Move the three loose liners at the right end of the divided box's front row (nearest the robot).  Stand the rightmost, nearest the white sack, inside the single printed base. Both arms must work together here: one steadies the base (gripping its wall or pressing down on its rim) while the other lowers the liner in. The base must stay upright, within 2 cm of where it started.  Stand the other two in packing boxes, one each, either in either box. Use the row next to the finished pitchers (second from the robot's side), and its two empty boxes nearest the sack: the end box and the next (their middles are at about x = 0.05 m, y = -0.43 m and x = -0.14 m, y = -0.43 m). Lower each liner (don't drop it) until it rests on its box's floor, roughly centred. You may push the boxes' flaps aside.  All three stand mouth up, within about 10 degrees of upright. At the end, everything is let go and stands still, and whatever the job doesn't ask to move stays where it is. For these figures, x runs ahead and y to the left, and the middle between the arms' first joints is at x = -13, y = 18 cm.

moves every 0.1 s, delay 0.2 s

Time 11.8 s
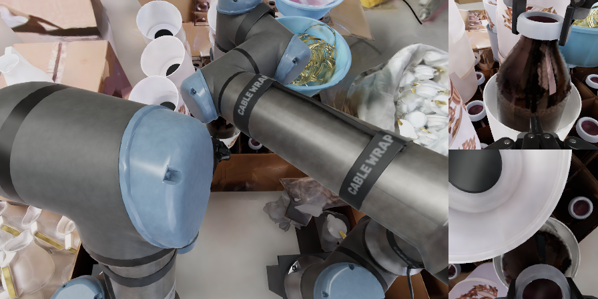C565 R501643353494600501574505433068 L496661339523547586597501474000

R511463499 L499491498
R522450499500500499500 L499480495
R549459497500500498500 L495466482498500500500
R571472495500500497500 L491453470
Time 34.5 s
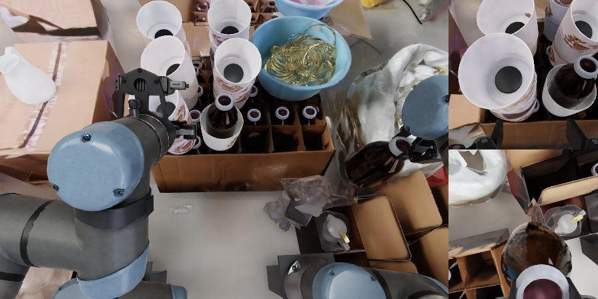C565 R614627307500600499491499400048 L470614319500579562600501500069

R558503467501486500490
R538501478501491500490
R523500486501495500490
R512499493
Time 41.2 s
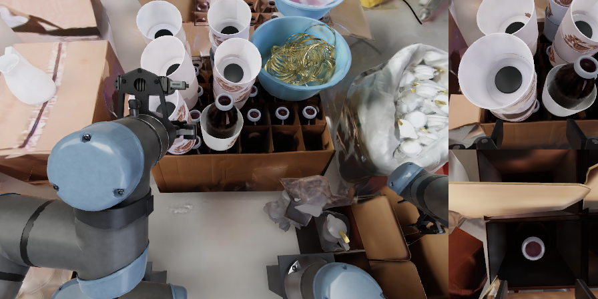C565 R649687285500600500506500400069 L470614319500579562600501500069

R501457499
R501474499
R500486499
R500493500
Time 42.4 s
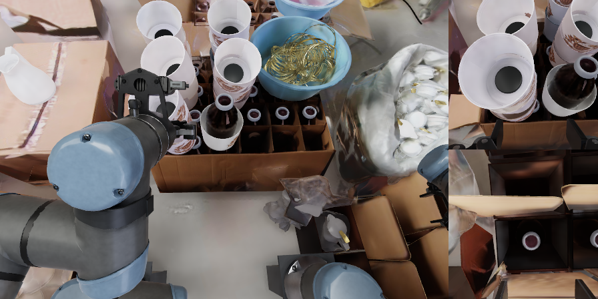C565 R649671285500600500506500400069 L470614319500579562600501500069

hold
hold
hold
hold
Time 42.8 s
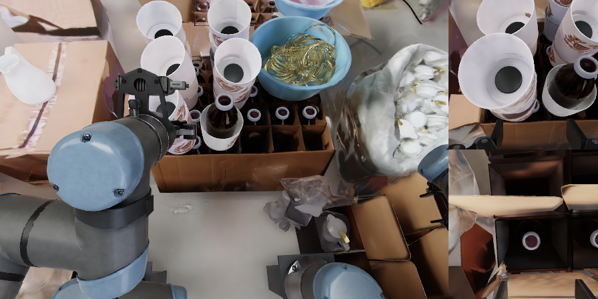C565 R649671285500600500506500400069 L470614319500579562600501500069

hold
hold
hold
hold
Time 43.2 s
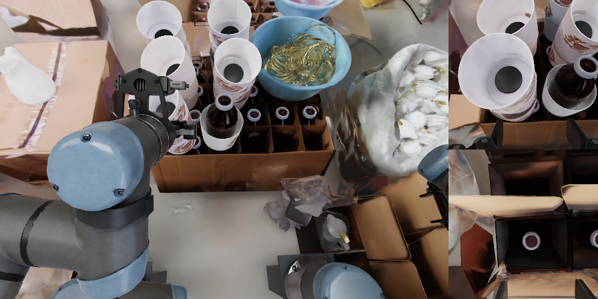C565 R649671285500600500506500400069 L470614319500579562600501500069

done
